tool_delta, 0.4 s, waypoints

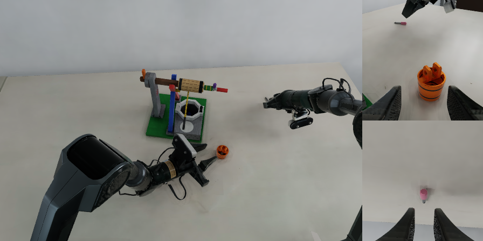R 337 672 544, -18 78 60, -96 0 -28, 21. L 81 666 332, 82 28 51, 53 -2 -85, 48. Camera 714, 0 83 56, 100 0 0

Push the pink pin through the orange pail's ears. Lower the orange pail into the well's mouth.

R500500500500500500501 L488510512496502504501
